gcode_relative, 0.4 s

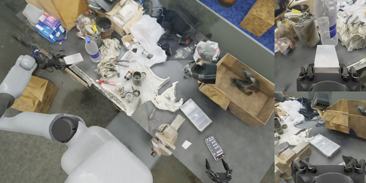R 348 -397 240, 57 58 -58, 65 -76 -11, 89. L 230 676 127, 68 -15 -72, -34 -93 -13, 60. Camera 145 -20 1322, 19 17 -97, 66 -75 0

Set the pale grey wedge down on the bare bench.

T1 G91 G1 X16.2 Y24.3 Z13.2 A0.2 B0.3 C4.3 S89.4
T2 G91 G1 X-2.3 Y-53.0 Z25.7 A2.8 B-0.4 C-7.4 S44.4
